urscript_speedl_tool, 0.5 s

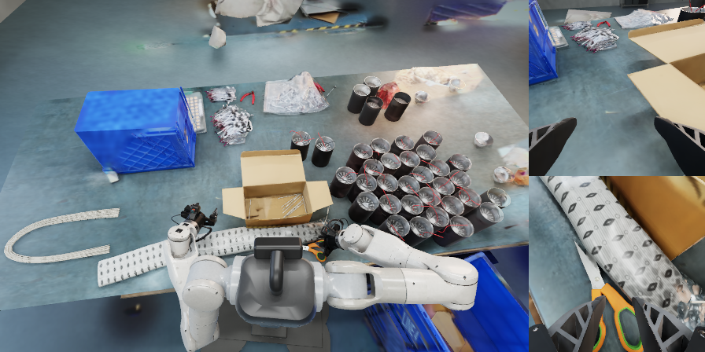R 247 1204 374, -45 86 25, 46 -2 89, 30. L -258 1120 498, 23 56 79, 96 2 -29, 82. Camera 1288, 0 86 51, 100 0 0

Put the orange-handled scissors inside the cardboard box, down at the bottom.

speedl(in_tool([-0.030, -0.045, 0.045, 0.03, -0.03, -0.05]), a=5) # right
rq_move(161) # right
speedl(in_tool([0.000, 0.000, 0.000, 0.00, 0.00, 0.00]), a=5) # left
rq_move(0) # left
